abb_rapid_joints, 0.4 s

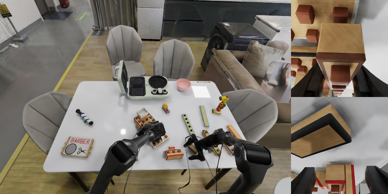R joints -12 104 -48 46 59 42, 267 -209 34, -4 61 -79, -100 -9 -1, 59. L joints -48 126 -95 43 61 80, 417 55 64, 52 34 -78, -56 83 -1, 31. Camera -74 79 875, 69 -4 -73, -3 -100 2
T_ROB_R: MoveAbsJ [-12.4,103.9,-47.9,45.6,58.7,41.6], vmax, fine, tool0;
T_ROB_R: g_MoveTo 59.3;
T_ROB_L: MoveAbsJ [-47.6,126.1,-95.0,42.9,61.1,79.8], vmax, fine, tool0;
T_ROB_L: g_MoveTo 30.9;

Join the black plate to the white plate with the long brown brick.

T_ROB_R: g_MoveTo 59.1;
T_ROB_L: MoveAbsJ [-47.7,126.5,-94.5,42.9,60.2,79.6], vmax, fine, tool0;
T_ROB_L: g_MoveTo 17.3;
